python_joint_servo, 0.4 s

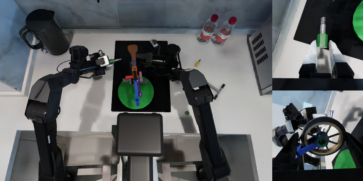R joints 16 142 -98 -48 66 63, 510 -20 133, 13 99 2, 26 -2 -97, 79. L joints -15 120 -86 -7 -31 59, 511 106 117, 46 -68 -57, -88 -25 -41, 18. Camera 74 -20 929, 32 0 -95, -4 -100 -1
right.servo_j([0.275, 2.477, -1.707, -0.843, 1.152, 1.094])
right.gripper.move(0.079)
left.servo_j([-0.258, 2.094, -1.493, -0.130, -0.536, 1.031])
left.gripper.move(0.018)

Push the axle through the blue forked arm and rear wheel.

right.gripper.move(0.038)
left.servo_j([-0.331, 2.123, -1.607, -0.066, -0.576, 1.144])
left.gripper.move(0.000)
